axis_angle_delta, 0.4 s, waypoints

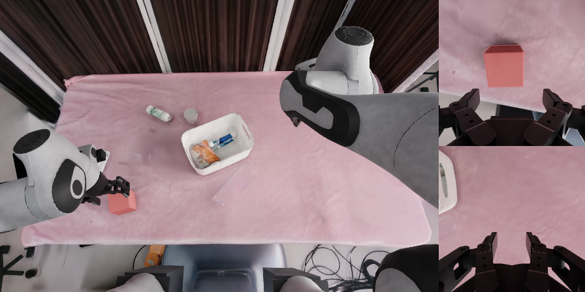R 533 -265 202, 0 0 -100, 41 -91 0, 40. L 290 340 137, -16 -7 -98, 27 -96 3, 85. Camera 154 -23 866, 40 4 -92, 1 -100 -3

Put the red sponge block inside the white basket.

right position: 0.0 0.0 0.0
left position: 0.6 0.9 -0.4; rotation: 0.90 0.32 0.29 1.7; gripper: 8.5
